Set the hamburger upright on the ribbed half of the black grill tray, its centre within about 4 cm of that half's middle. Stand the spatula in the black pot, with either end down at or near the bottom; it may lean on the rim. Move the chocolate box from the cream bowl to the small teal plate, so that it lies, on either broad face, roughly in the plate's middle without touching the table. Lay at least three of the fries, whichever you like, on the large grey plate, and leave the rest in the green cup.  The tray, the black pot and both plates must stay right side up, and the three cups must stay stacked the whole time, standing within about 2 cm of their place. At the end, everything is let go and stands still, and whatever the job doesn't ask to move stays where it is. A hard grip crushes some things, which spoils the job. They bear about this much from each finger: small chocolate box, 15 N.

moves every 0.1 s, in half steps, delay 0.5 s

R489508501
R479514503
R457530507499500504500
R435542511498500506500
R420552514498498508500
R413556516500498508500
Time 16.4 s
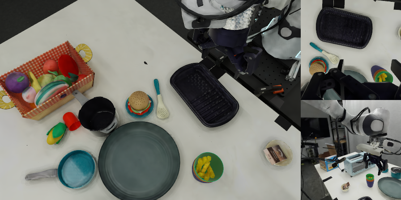C564 R542624330515599503572491431088e622518398

R410556517502498509500
R409554515502498509500
R407552514502498509500
R405552514502496509500
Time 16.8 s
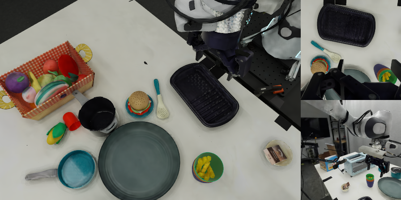C564 R536628331513599501572491431088e619518396

R405552514502496507500
R405554514502496507500
R404554511502496509500
R404554511500498508500
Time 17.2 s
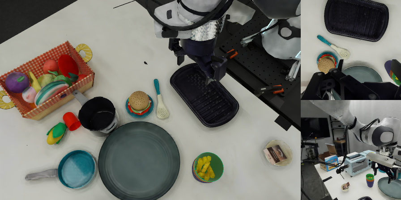C564 R525637334510600500571493430088e611520391

R406554510500498508500
R408554510500498508500
R413556508498498506500
R422556504
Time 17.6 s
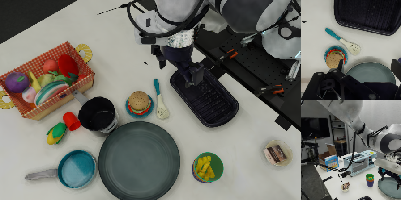C564 R514645336506600501572496430088e603522385

R435546501
R447542498
R456534494497498503500
R462530494
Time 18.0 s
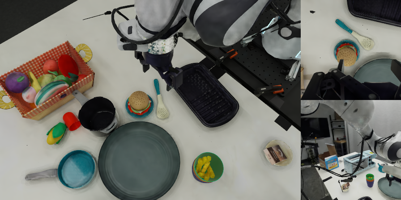C564 R502653338502600501572499431088e594526380

R469524494
R472520495
R476516496
R476514496
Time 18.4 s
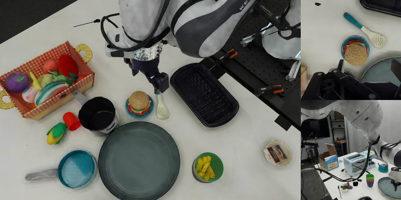C564 R496660340502600502572500431088e587530377

R478514496
R478516496
R481512495
R483508495
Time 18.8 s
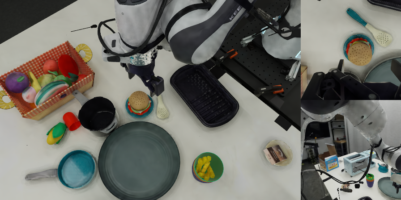C564 R493664340501600502573501431088e584532375

R485504494
R487500494
R487498494
R487498494
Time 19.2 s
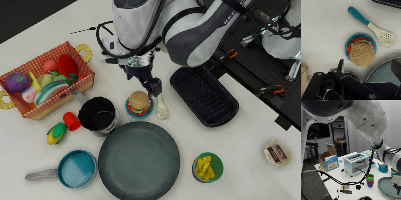C564 R492666340501600502573501431088e583533374

R489500495
R493502496
R497502497
hold
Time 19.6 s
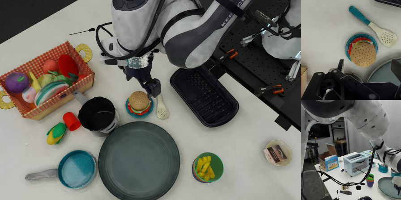C564 R491667340501600502573501431088e582534374

hold
hold
hold
hold
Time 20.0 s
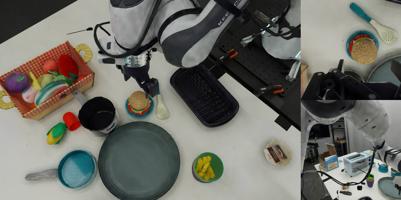C564 R490666340501600500573500431088e582534374

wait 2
R502510499
R502520499
R503544495
R503566495
R503558497
R502560499
R500552500
R498546499
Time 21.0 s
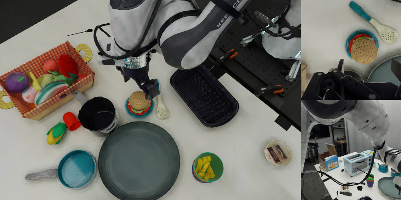C564 R490668339501600500573500431088e580535373

R498536499
R497530497
R497526497
R497524497
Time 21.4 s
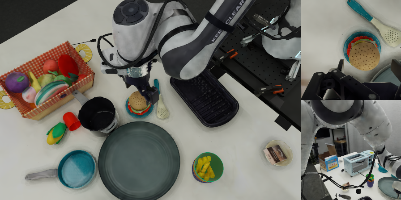C564 R491677338501600500573500431088e577538371

R496522499
R496518499
R498518499
R498518499
